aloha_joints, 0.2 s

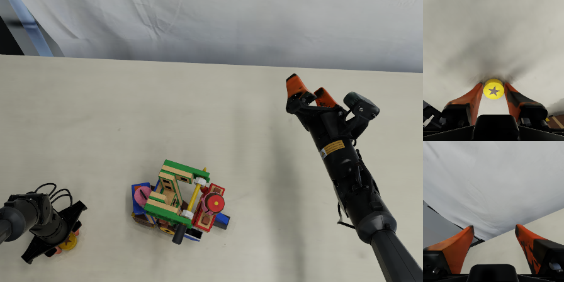R joints -1 88 -49 -21 -29 62, 449 -206 321, 96 29 -8, 16 -71 -68, 87. L joints 0 95 -32 -2 33 -47, 212 312 14, 0 1 -100, 79 -61 -1, 45. Camera -17 -42 989, 46 2 -89, 4 -100 0
[0.004, 1.655, -0.554, -0.032, 0.583, -0.829, 0.45, -0.010, 1.534, -0.857, -0.361, -0.514, 1.086, 0.88]

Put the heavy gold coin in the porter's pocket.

[0.008, 1.655, -0.554, -0.045, 0.584, -0.806, 0.00, -0.010, 1.534, -0.857, -0.361, -0.514, 1.086, 0.89]
